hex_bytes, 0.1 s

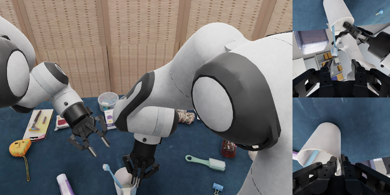R -23 750 424, -21 85 -48, 95 7 -30, 8. L -140 624 467, 63 40 -67, 78 -35 52, 38. Camera 850, 1 66 75, 100 -1 0

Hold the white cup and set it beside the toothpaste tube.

7D47FF7877EE8088109E88008008008008008008E8
